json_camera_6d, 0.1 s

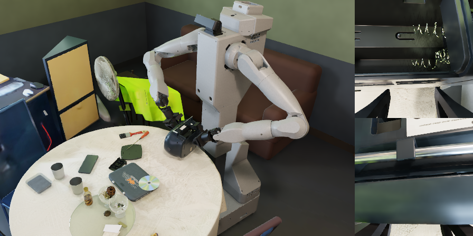R 1 67 2049, 48 81 32, -64 58 -51, 53. L 118 140 1995, -55 22 81, 64 -51 58, 51. Camera 1364, 0 -83 -56
{"right": {"position": [0.001, 0.067, 2.049], "rotation": [0.600, -0.039, -0.799, -0.637, 0.582, -0.506], "gripper": 0.053}, "left": {"position": [0.118, 0.140, 1.995], "rotation": [-0.535, -0.833, -0.141, 0.640, -0.508, 0.576], "gripper": 0.051}}

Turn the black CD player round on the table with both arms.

{"right": {"position": [0.027, 0.055, 2.033], "rotation": [0.582, -0.104, -0.806, -0.604, 0.608, -0.515], "gripper": 0.052}, "left": {"position": [0.104, 0.113, 1.991], "rotation": [-0.481, -0.856, -0.189, 0.661, -0.496, 0.563], "gripper": 0.052}}
